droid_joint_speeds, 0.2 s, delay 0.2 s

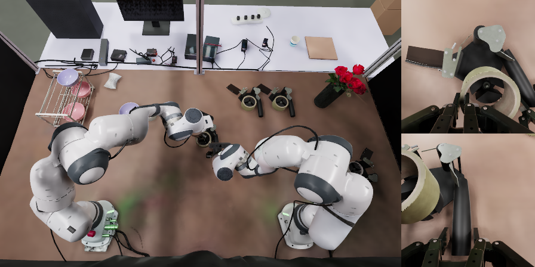R joints 47 26 6 -130 -89 151 134, 362 -104 24, 56 1 -83, 2 -100 0, 42. L joints -34 31 -19 -106 24 141 -40, 435 18 99, 13 -4 -99, -45 -89 -2, 10. Camera 3 3 1182, 38 -1 -92, 1 -100 1

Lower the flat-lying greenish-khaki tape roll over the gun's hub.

[0.00, 0.00, 0.00, 0.00, 0.00, 0.00, 0.00, 0.52, 0.01, 0.26, -0.04, 0.40, -0.16, -0.41, 0.20, 1.00]
